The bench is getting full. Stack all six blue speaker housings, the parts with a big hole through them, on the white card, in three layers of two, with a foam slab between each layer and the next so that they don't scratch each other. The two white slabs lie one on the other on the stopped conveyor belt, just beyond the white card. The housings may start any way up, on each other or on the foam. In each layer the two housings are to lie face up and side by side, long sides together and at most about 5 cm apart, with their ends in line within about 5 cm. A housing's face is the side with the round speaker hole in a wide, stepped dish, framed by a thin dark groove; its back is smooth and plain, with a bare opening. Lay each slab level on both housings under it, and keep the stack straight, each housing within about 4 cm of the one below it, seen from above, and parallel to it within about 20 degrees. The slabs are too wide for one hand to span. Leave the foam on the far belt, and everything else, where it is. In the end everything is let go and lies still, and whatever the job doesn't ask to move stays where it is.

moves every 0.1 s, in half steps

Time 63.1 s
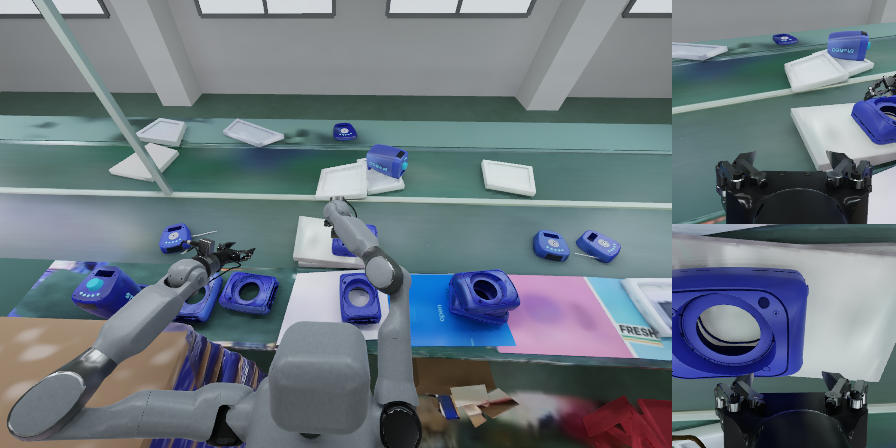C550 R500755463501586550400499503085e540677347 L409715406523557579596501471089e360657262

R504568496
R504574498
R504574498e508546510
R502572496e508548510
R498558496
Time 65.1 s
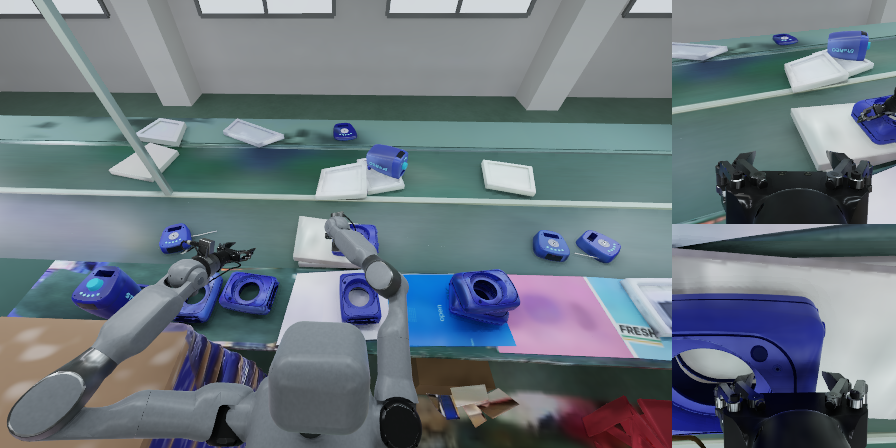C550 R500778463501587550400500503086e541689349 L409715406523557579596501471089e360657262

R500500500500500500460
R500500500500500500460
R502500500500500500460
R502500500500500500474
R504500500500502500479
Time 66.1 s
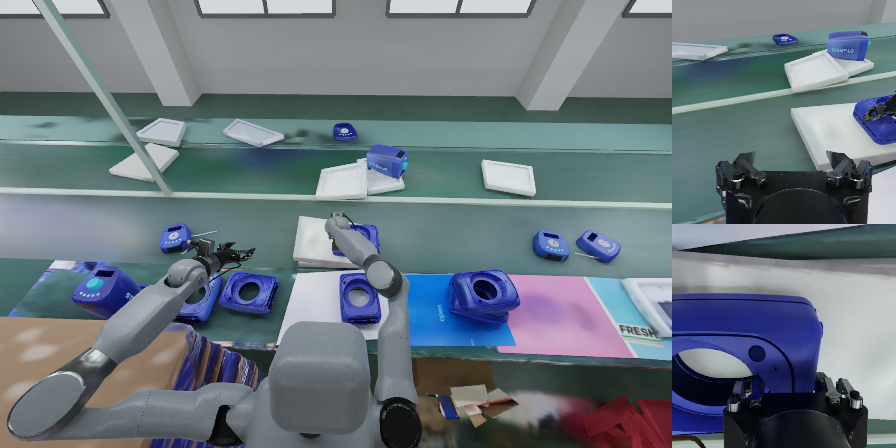C550 R500777461501587549400500502053e544687348 L409715406523557579596501471089e360657262

R486440463502482500490
R477416437504470500490
R462412412502462502490
R457416390500456502490e586422450
R457424382500452502490e580430446
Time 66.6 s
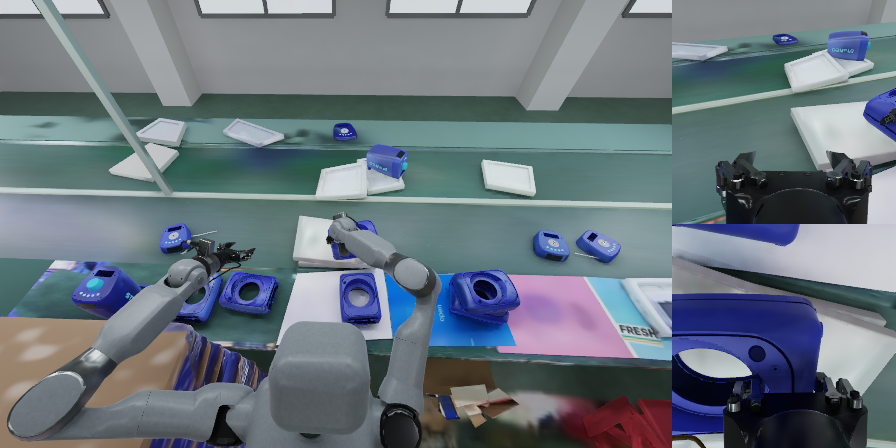C550 R496760441487587548404500473053e561670340 L409715406523557579596501471089e360657262

R454438374500450502490
R456450372502450500490
R456468366500452500490
R454476362500452502490e538444444
R454484360500450502490e527442443
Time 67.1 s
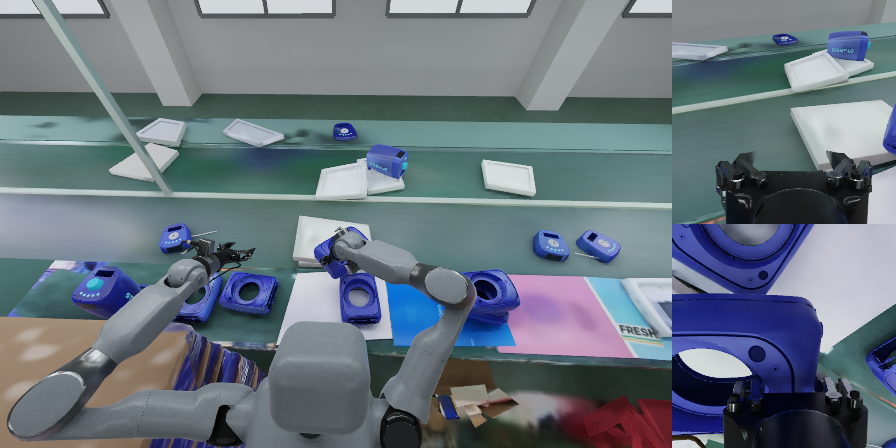C550 R486752408467587537424499435053e576658327 L409715406523557579596501471089e360657262

R462488362502452500490
R462496362502454500490
R458496358500452502490e516464457
R456500364500450502490e502460462
R466510375502450500490
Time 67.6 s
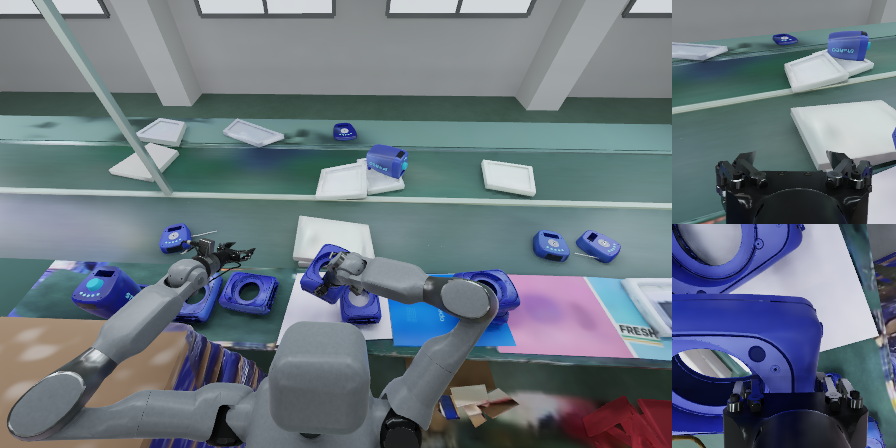C550 R478752377456587522454500411053e581650317 L409715406523557579596501471089e360657262

R471538395500452500490
R474554417500454502490e485498513
R482582447500456502490e470512535
R492602466500458500490
R497602486498468500490
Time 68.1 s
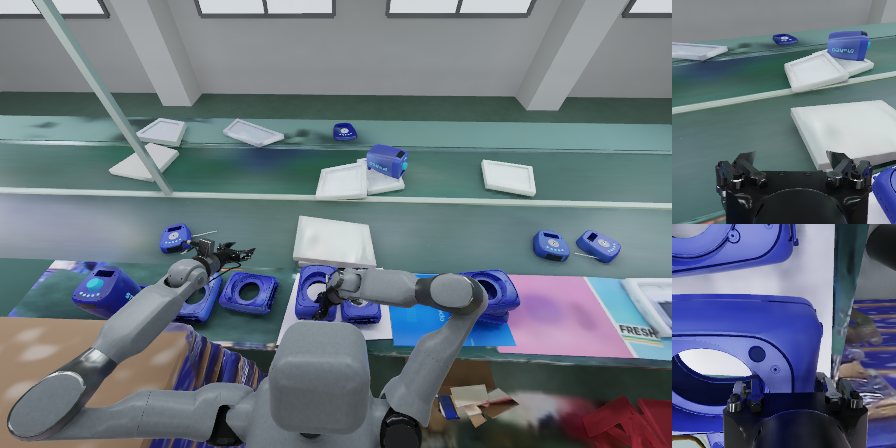C550 R474772358450587502497500400053e578654324 L409715406523557579596501471089e360657262

R496590496498476500490
R494556502500486500490
R496532502500494500490
R494508502
R494502502
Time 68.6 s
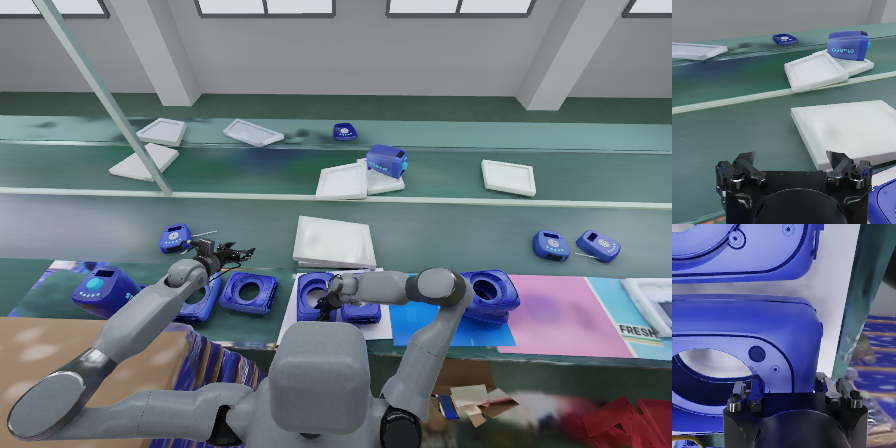C550 R474783358451587497506500400053e574661330 L409715406523557579596501471089e360657262

R494496502
R494496502
R494494502
R494494502
R494496500
R496496500
R496496500
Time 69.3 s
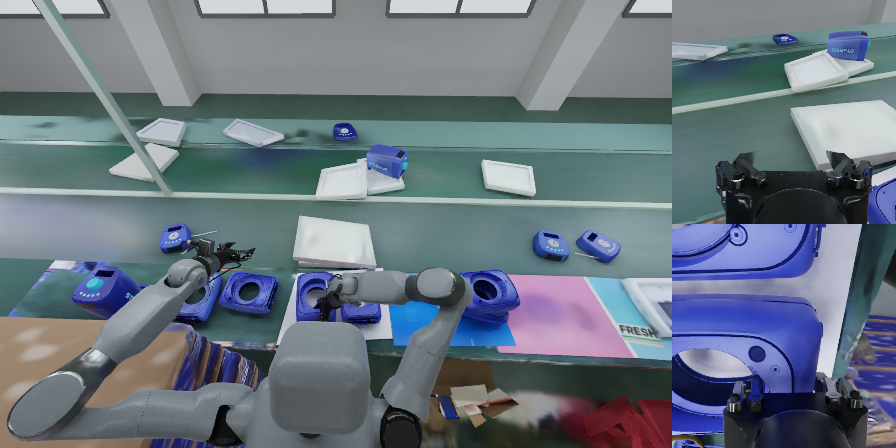C550 R473783358451587497506500400053e574661331 L409715406523557579596501471089e360657262

hold
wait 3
R500506500
R500510500
R502522500
R502532500
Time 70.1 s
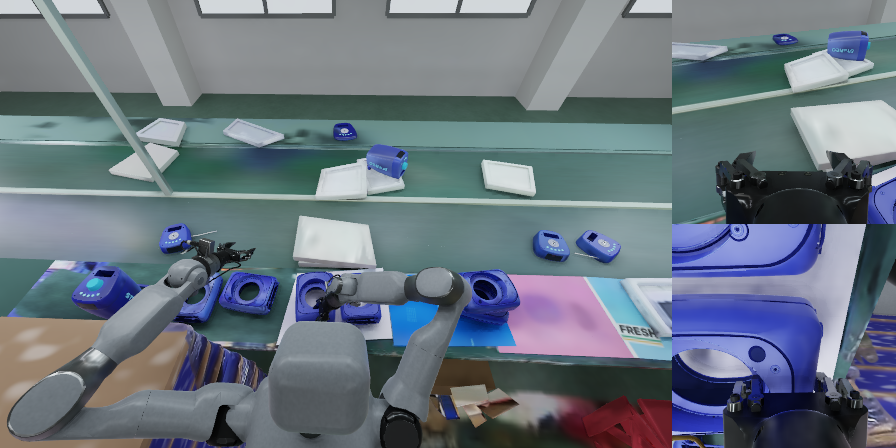C550 R472785358450587497507500400053e573662331 L409715406523557579596501471089e360657262

R504536498
R504534498
R504524500
R504516500
R504508500
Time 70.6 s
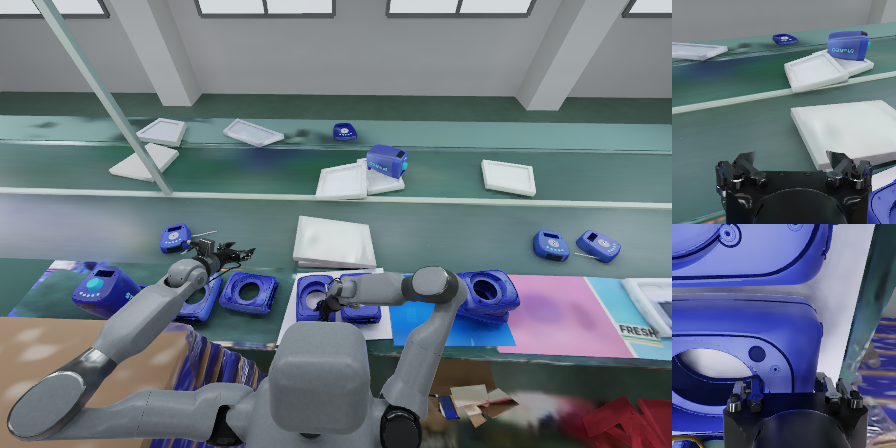C550 R472790358450587497507500400053e572665334 L409715406523557579596501471089e360657263

R504506500
R504506500
R504506500
R504506500
R504506500
R504504500
R504504500
R504504500
R504504500
R504504500
R504504500
R504504500
R504504500500500500524 L502504504502504508460
R504502500500500500524 L502508508507508516460
R502494498498500500520 L511518518513516533460
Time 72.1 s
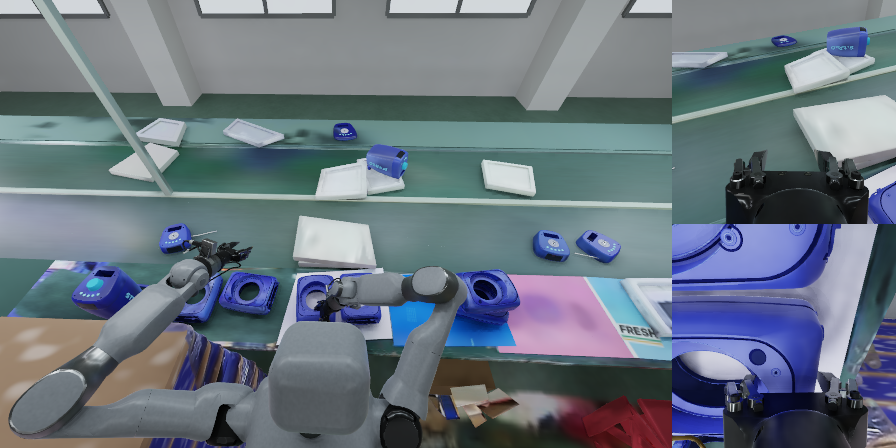C550 R473790358450587497507500400070e572665334 L408716407522556580595507469060e361657263

R500484498498500500506 L515528525518524549460e530454537
R500460502 L519540529521530563468e540446550
R498438502 L519548533523534573480
R496420502 L522552535523536573493
R498414500504500500500 L524550535523538571500
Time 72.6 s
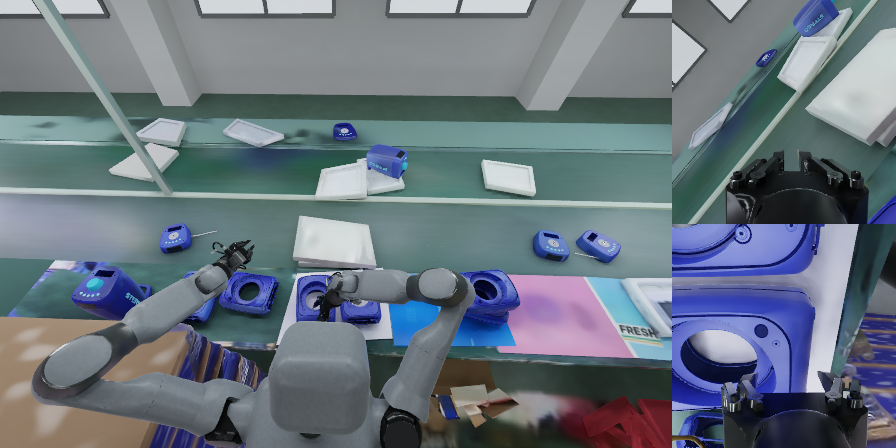C550 R473780358450587496507499400075e574659329 L412723416514547587562564455016e369646276

R507420514508500500500 L520550537525538571500
R515430521508500500500 L518552537525538571500
R542452552512502497500 L514556537525540569500
R562468579518502495500 L514554539525542569500
R581484605520504495500 L510554542525540569500
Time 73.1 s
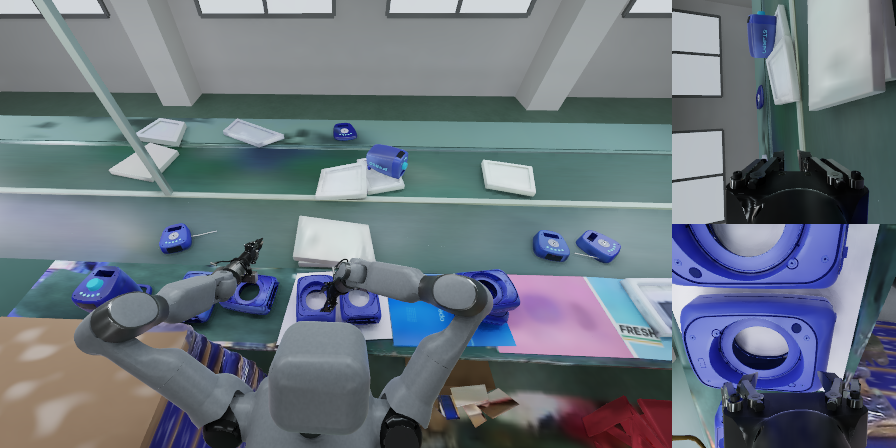C550 R483766371453588506506511401075e580652320 L418733427523533591486594469016e383642300

R587490614522502495500 L510552542527540567500
R591496618522504495500 L510550542527544567500
R589496612520504495500 L508552542527544569500
R587498610518504495500 L508548546527544569500
R589500610518504495500 L510548544527546567500
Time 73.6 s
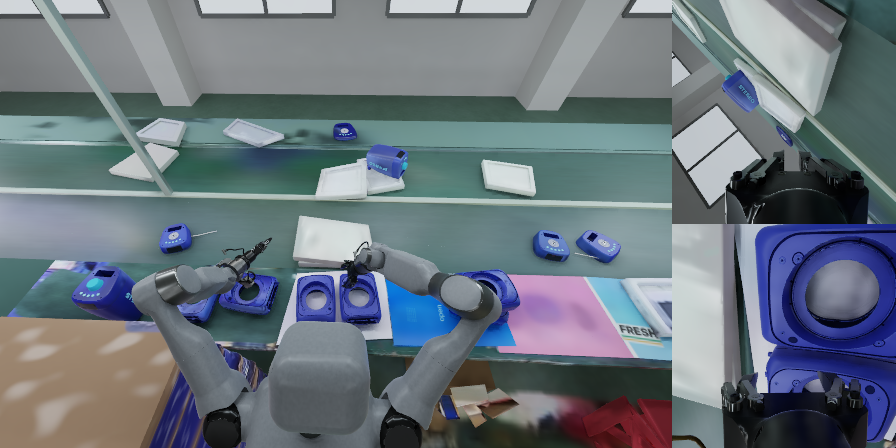C550 R505765399457587523506528404075e584654319 L423745437542529586429570511016e398647322

R589500610520504495500 L508544546527546567500
R589500610520504493500e499514512 L508544544525548569500
R589502610518504493500e493518518 L512542544525548569500
R589504612520504495500 L510540546525548569500
R589510610520504495500 L512544544523550569500
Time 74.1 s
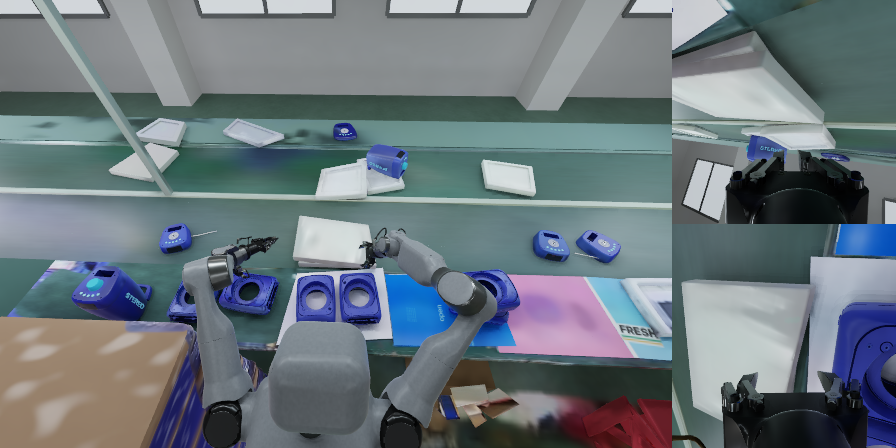C550 R526765427462584539505545411075e584660323 L427755447556541572418513556016e414658338

R589516608518504495500 L512540546523552571500
R589520610518504493500 L512540546521552571500e546548534
R589522610520502493500 L514540545519552571500e539546528
R580522599518502495500 L514534549519550567500
R574522587516504495500 L520536547517550569500
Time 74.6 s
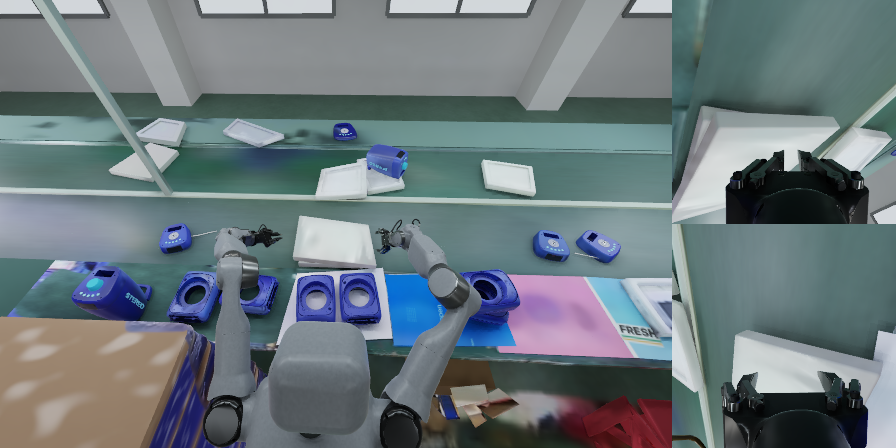C550 R547771453466578553506558419075e582672332 L431766457552566555462460583016e427671347

R549514560512502495500 L514536541513544563500
R530508539506502498500 L514532537510540556500e533542515
R511500520 L507522528508528538500e506526508
R500498506 L513508521507518522500
R494496500 L506504510504508510500
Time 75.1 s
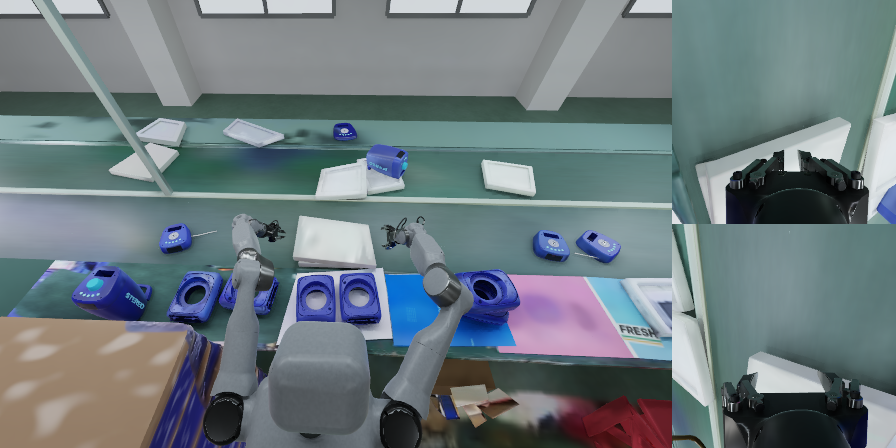C550 R554772460468576557506561421075e580677335 L433772464539579548501447585016e435679350

R494498500 L504502504
R494498500
R494498500
R494500500
hold
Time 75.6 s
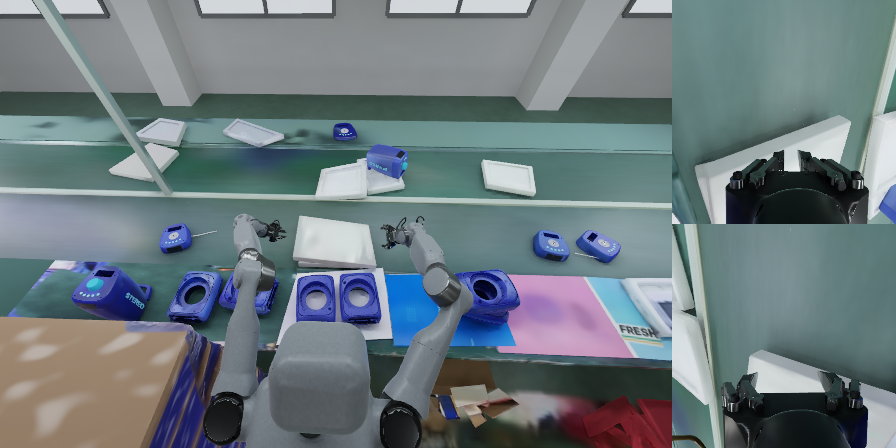C550 R553772460468576557506561421075e580678335 L433773464539579548502447585016e435679350

hold
hold
hold
R498508502500500500460 L500508502
R498514504500500500460 L502516504
R494534508500500500460 L506536508
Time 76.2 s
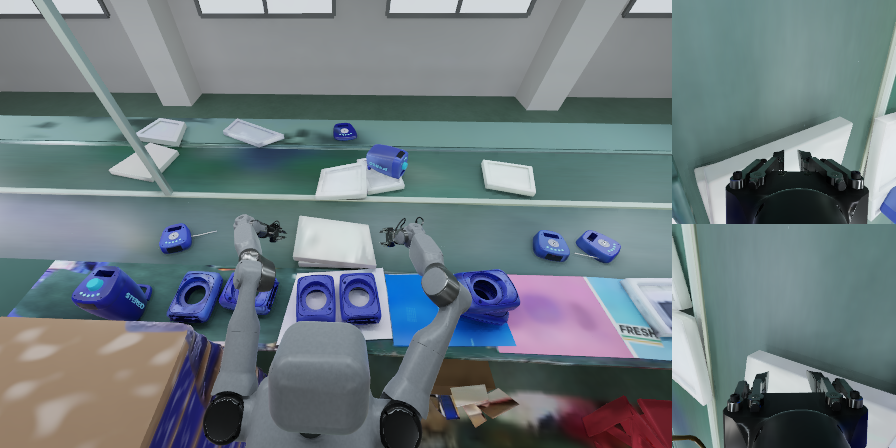C550 R552774461468576556506561421041e579679336 L433775465539579549502447585016e435681351

R493546514502500500468 L509548514e472532507
R491560514500500500480 L513560513e466542508
R493564516500500500490 L521558519
R489552517 L527550515
R487540513 L524542509
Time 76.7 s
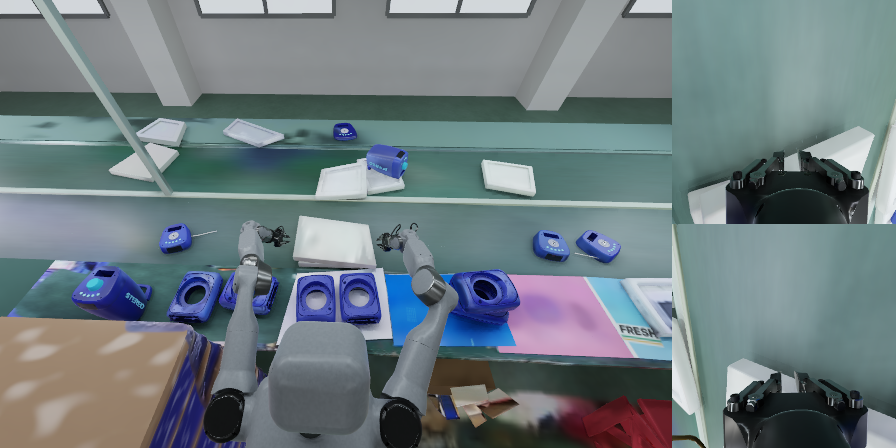C550 R549788464468576556506561421016e575689341 L436788468538579548502447585016e430691353

R478520509 L526522507
R476510507 L532514505e492504500
R476504505 L532504503e490492498
R478502503 L534492502
R486500501 L522494501
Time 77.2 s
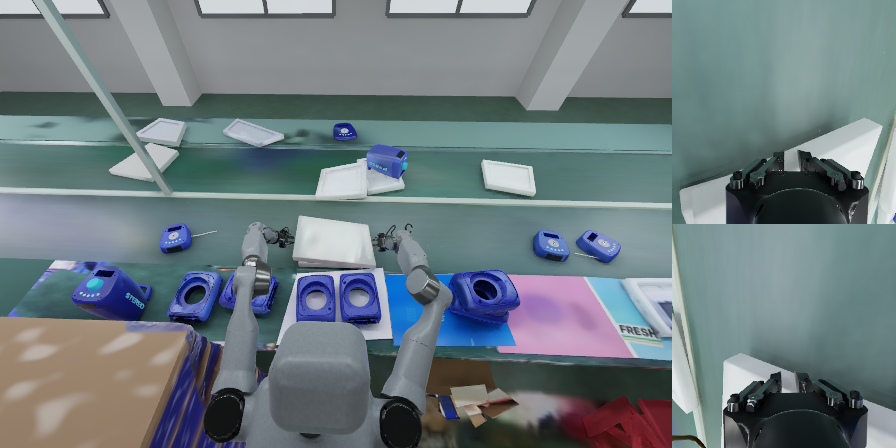C550 R545790465468576557506562421016e572691342 L441791469538579549502447585016e430692353

R488500499 L516500499
R490498498 L512500499e488496499
R492498500 L512500497e488496499
R492494500 L514492499
R492490500 L510488500
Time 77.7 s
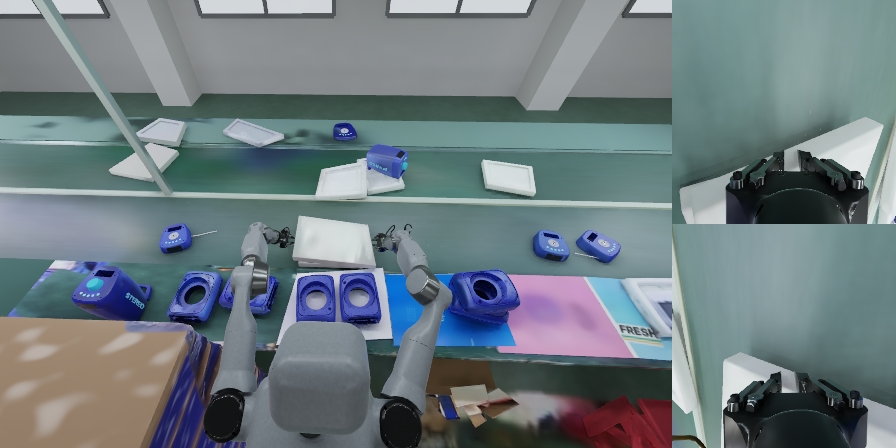C550 R544790465468576557506562421016e572691342 L442791469538579549502447585016e429691353

R494474498 L510474496
R494462496 L512462491
R498444492500498500500 L513444483500500498500e483432485
R499436486500496500500 L515434475500498498500e481414477
R503426478500494500500 L522418461500496494500
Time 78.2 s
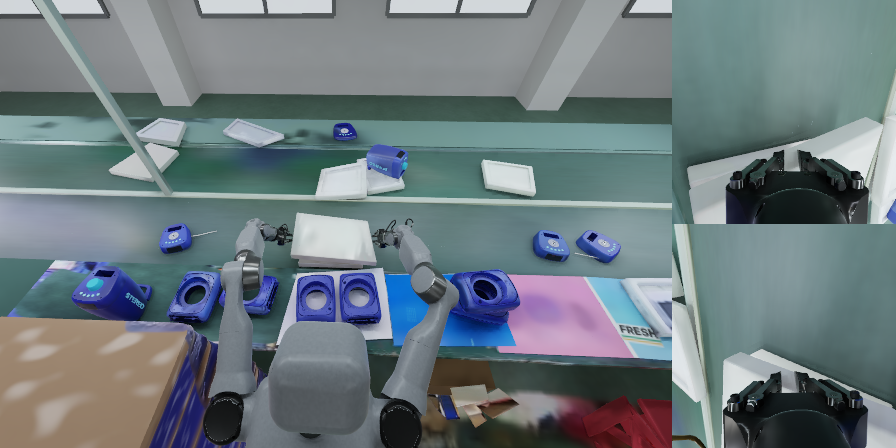C550 R544779463467576556508561421016e575682339 L441780465537579549501447585016e426677349

R505426468500494500500 L522420447500496498500
R502432452500492500500 L519430425500494498500
R501442438500492500500e532428453 L520440409498494498500e485386437
R500460420500492502500e536432444 L519460391498496500500e475394429
R504472410500492500500 L527466385500496496500
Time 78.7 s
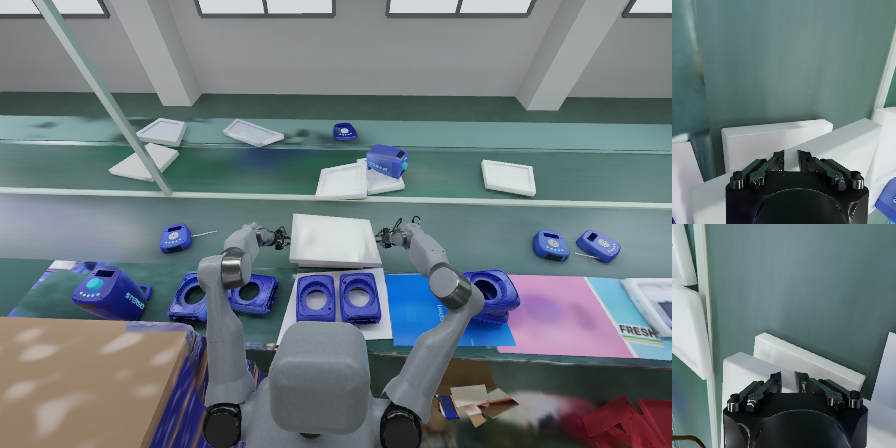C550 R545764449464576555512562422016e583666328 L443765446533579552495446584016e424651335

R505488398498492500500 L528484369498496496500
R501492394498492502500 L522492363498494498500
R501498390498492502500 L522498359496494500500e474432421
R501500390498492500500 L522500359496496500500e460442420
R503500390498492500500 L526498363498496496500
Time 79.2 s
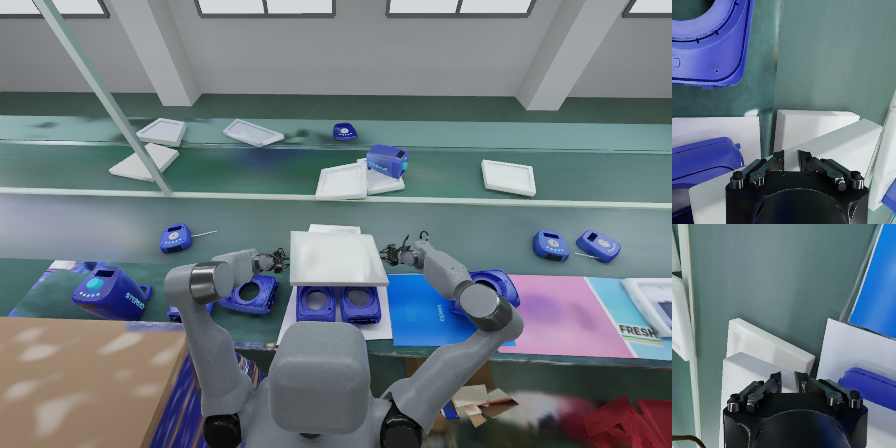C550 R548762424461576552518561423016e595658310 L446763414530579554490447584016e421633317

R501500392500494502500 L526500363498496496500
R499502394500494502500 L522502369e467464427
R497504396498494502500 L518504375498498500500e453472430
R500502408 L521502389
R500504418500496502500 L524502399500500498500
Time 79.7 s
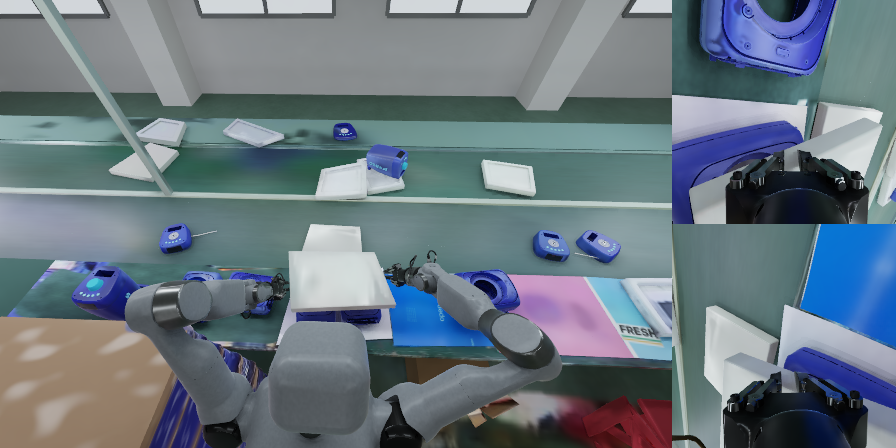C550 R550763400459576550520561423016e605656291 L448764385528579555487447584016e415625301

R495504434 L517504423e468492461
R494504446e508492462 L513504439e461500470
R496500466e499488476 L514500463
R495500476 L513498477
R493500488 L510498490
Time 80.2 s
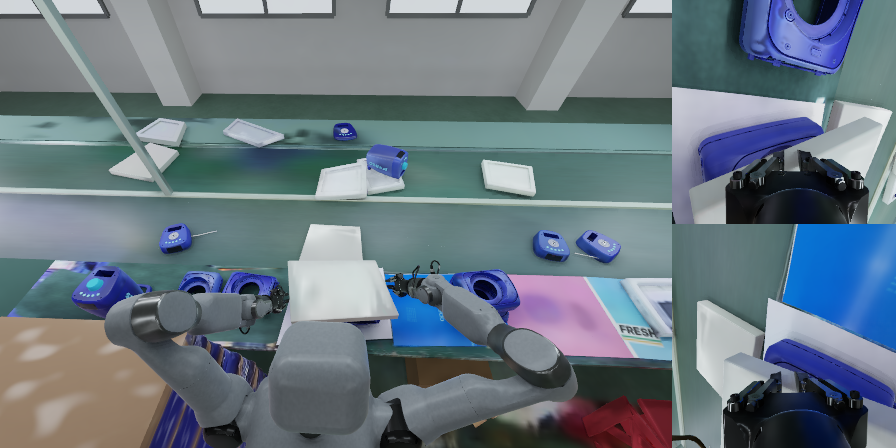C550 R551764391459576550521561424016e608655283 L449765375528579554486447584016e410624296

R494500492 L508498496e486502495
R494500494 L508498498e486504497
R494500496 L510496498
R494500496 L510496498
R494500496 L510496498
R494500496 L510498498
R494498498 L508498498
R494498498 L508498498
R494498498 L508498498
R494498498 L508498498
R494498498 L508498498
R494498496 L508498500
R494498496 L508498500
R494500496 L508498500
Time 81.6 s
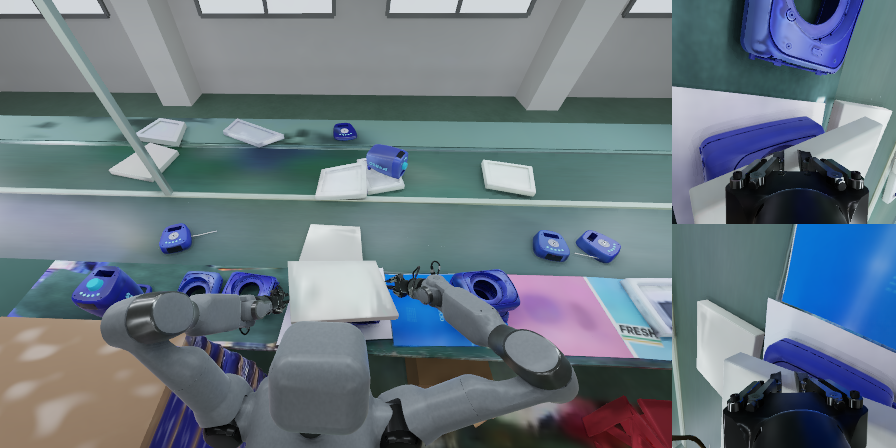C550 R551764390458576550521561424016e608655283 L449765375528579555486447584016e408625296

R494500496 L506498500
R494500496 L506498500
R494506496 L508504500
R494512498 L508508500
R496524498 L508520502
R496530500 L510528504
R496530500e489496527 L510532504e484524539
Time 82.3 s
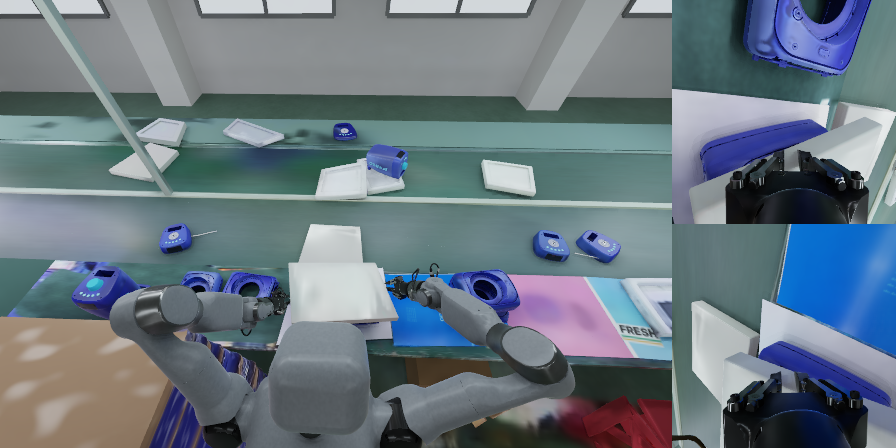C550 R551768390458576550521561424016e608657285 L450768375528579555486447584016e409627300

R496528500e485492527 L510530502e482524535
R496522496 L508520502
R496516494 L508510500
R498504498 L502500502
R504500498 L498496500
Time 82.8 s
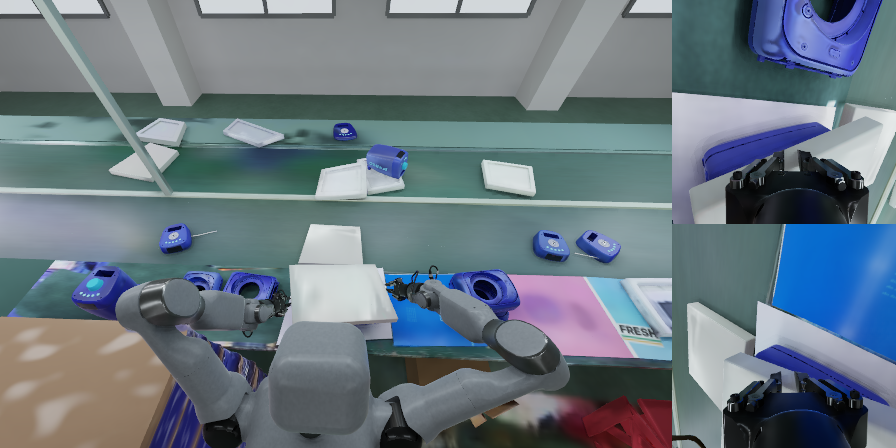C550 R551772390458576550521561424016e607656288 L450773375529579554487447584016e406630304

R514490499e488482499 L486486499
R526480503e488478493 L476478495
R534466508 L468468495
R540462508 L466464496
R530466509 L472466499
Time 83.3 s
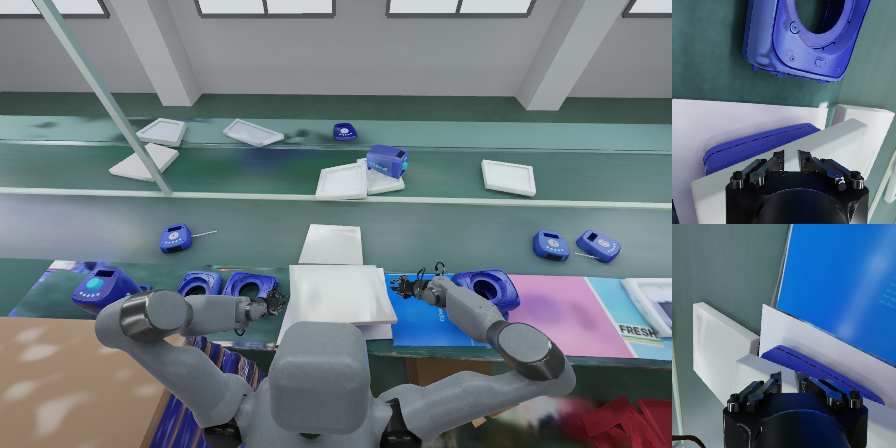C550 R556765390457576549521561424016e605652285 L445766374530579554487447584016e404627296

R524474509 L478474499
R514488505 L488488499
R510496504e492490500 L492498498
R508500502e492490502 L494502498
R508500502 L494502498
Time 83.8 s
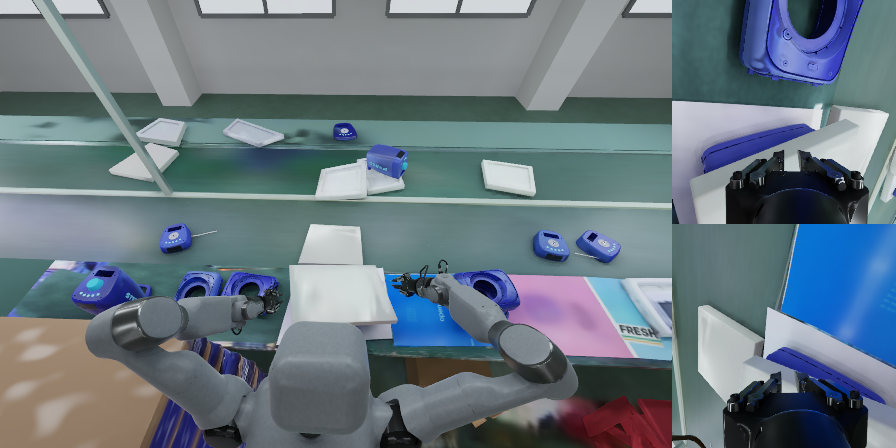C550 R557763391457576549521561424016e604650284 L444763374530578555487447584016e404625291

R508500504 L494502498
R508500504 L494502498
R506500502 L496502500
R504502500
hold
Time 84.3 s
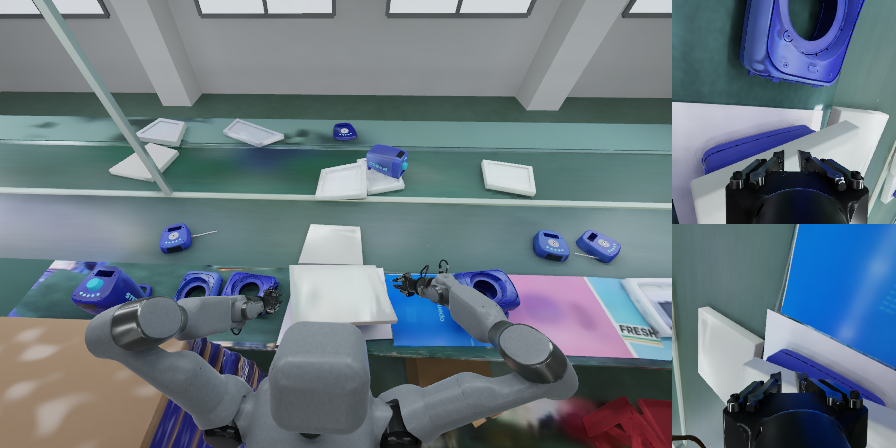C550 R558763391457576549521561424016e604650283 L443764374529579555487447584016e404625291

hold
hold
R508494500498504500540 L494496504496500500540
R514488499498508502540 L488492509494502502540
R540476498494524508540 L465486534490506504540
R564472495489538515540 L444490551482510507524
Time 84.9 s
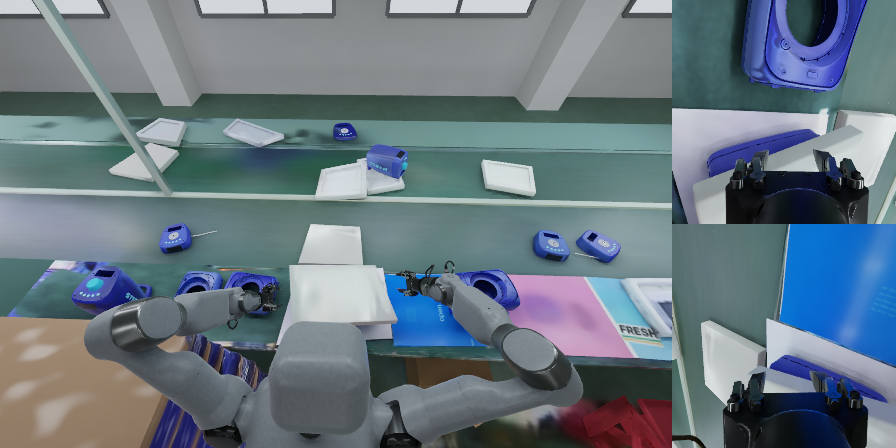C550 R564760390461576551508559420062e604649279 L439763376530584546491454588060e404626293

R596468492485556523530 L409494580473512513512
R618466491481568527518 L392500595467514515500
R630468490479574529506 L381502611467516517500
R632468492481576529500 L381508611465518518500
R634470490481576529500 L394508603469516515500
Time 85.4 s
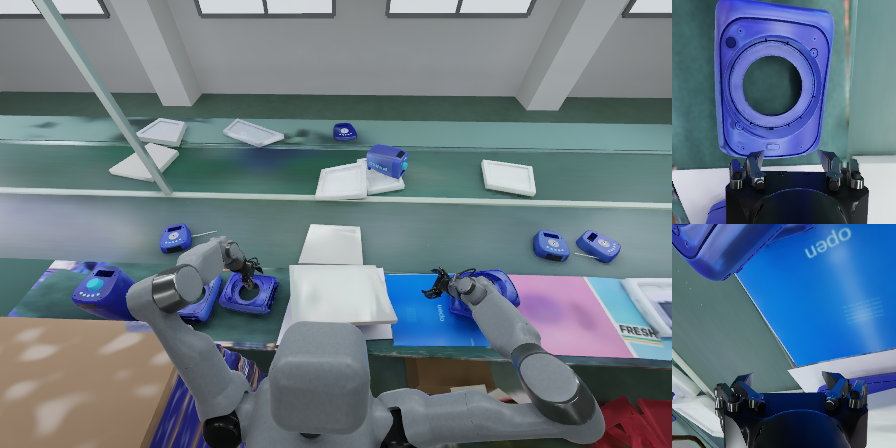C550 R594753387477578558444538426085e605647267 L413765395522597511509487599068e405637314

R634470488479574531500e487484487 L408508594473514513500
R636468490479576531500e486482501 L437504569482510509500
R640468492479576527500 L458504552490506506500
R622474491481566525500 L483500527
R610476493483558521500 L497500514
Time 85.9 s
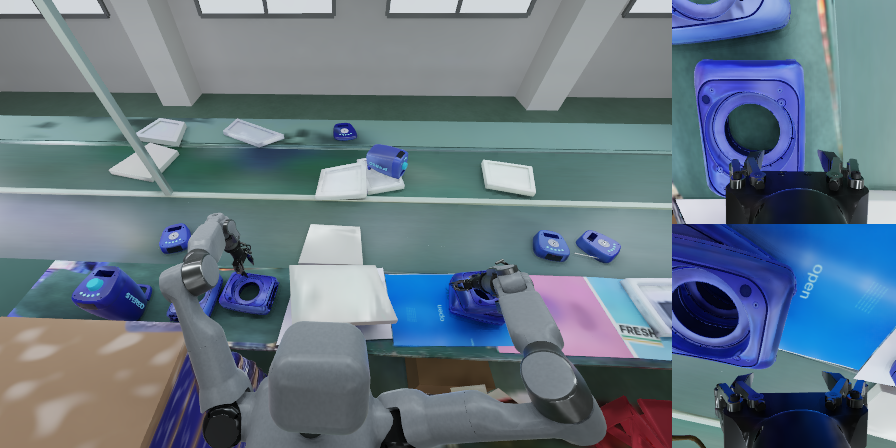C550 R625746384491585552404506474086e603645267 L400767406516599497516501599068e405651330

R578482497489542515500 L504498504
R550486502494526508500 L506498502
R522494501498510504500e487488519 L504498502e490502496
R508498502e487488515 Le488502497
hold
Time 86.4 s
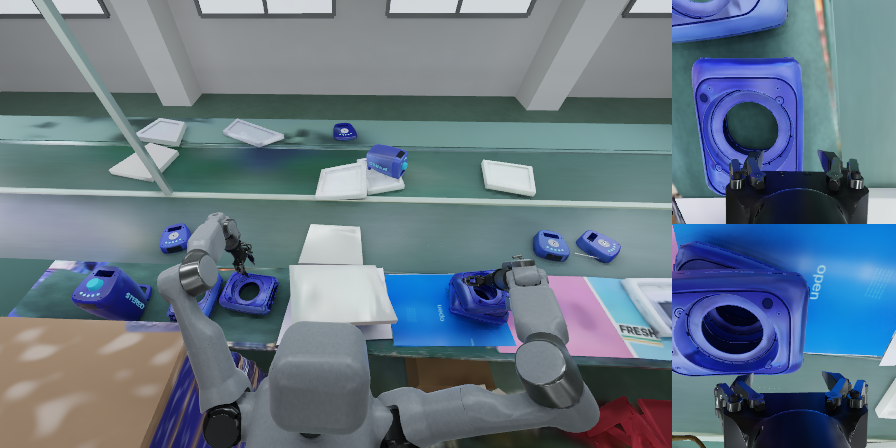C550 R634743384495586550401500490086e602644272 L401766406517599497516500599068e404652330

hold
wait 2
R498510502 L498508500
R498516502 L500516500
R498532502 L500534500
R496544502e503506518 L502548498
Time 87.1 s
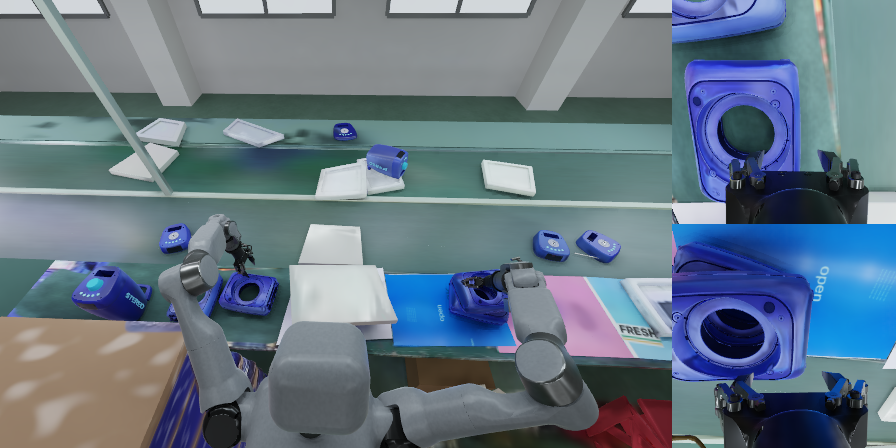C550 R635746384495586550401500490086e602645272 L401769407516599498516500599068e404653331

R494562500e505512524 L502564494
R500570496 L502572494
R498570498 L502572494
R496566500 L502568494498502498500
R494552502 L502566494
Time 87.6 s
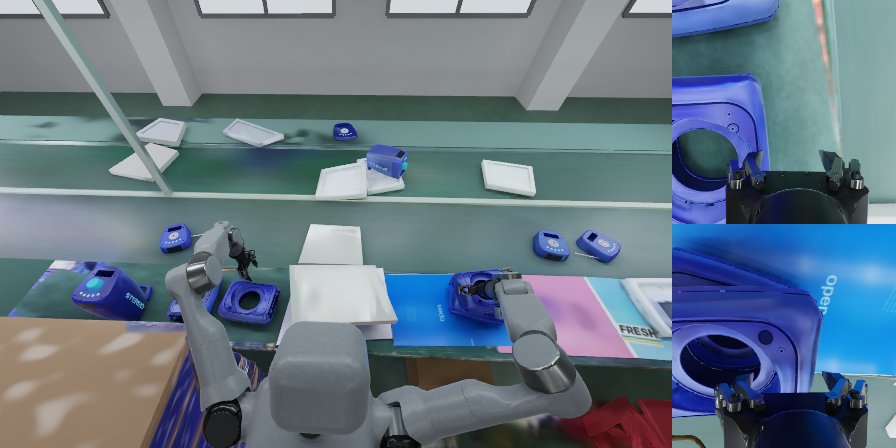C550 R634764384495586550400500490086e606650277 L401779409517599500517497598071e403658334

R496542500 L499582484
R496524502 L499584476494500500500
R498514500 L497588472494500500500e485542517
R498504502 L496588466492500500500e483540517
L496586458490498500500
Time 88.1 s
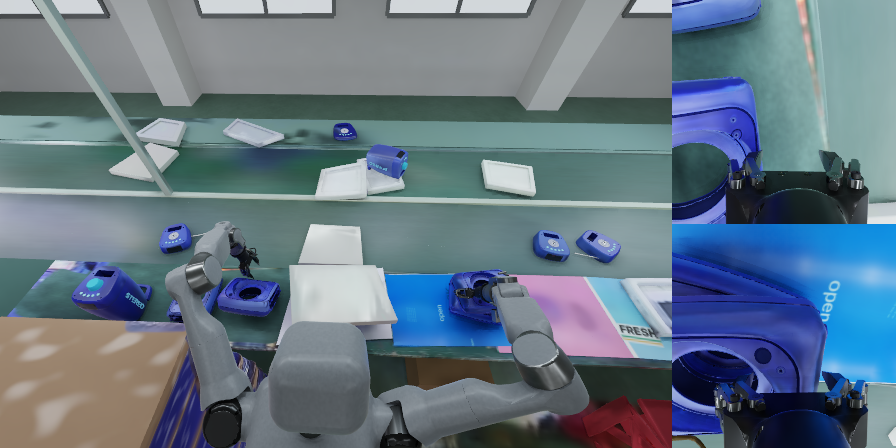C550 R634769384495587550400500490086e608653278 L402781414517598504517493598071e402660335

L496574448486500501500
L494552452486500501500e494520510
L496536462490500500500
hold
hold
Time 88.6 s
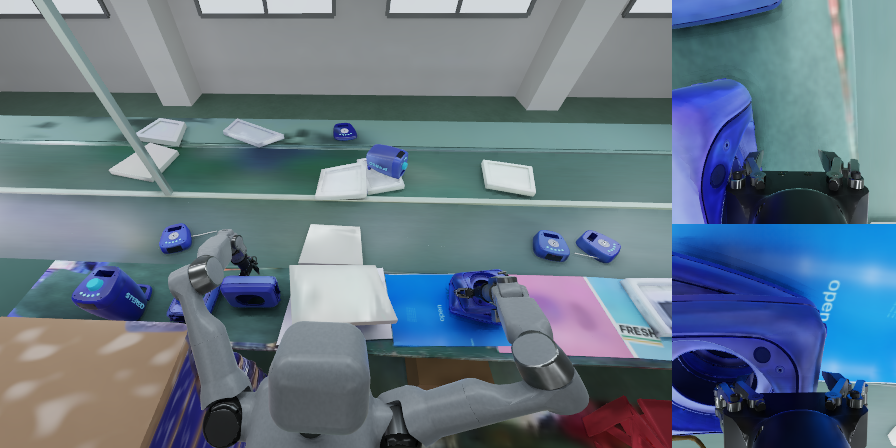C550 R634768384495587550401500490086e608653279 L401790407517599497517500598069e402663337

hold
hold
R500500500500500500460
R500500500500500500460
R500500500500500500460
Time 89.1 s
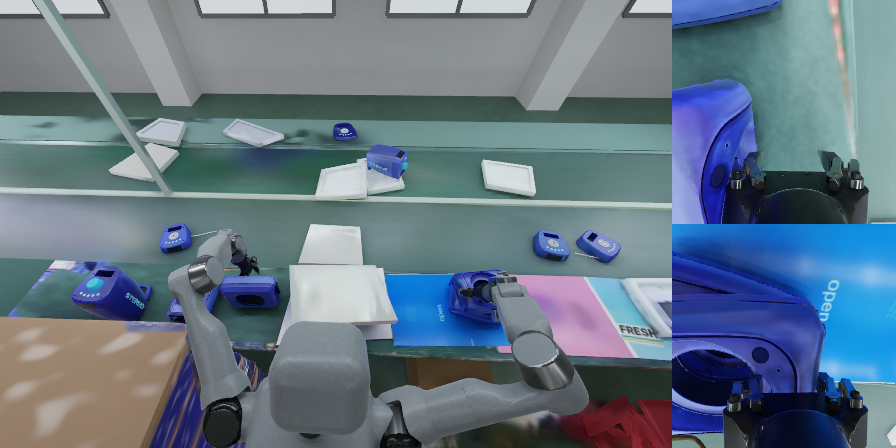C550 R634768384494586550401499490055e608653279 L401790407517599497517500598069e402663337

R500500500500500500474
R502502500500500500479
R502500500500500500479
R502500498500500500479
R500494498 L500496508
R496486498 L501494516
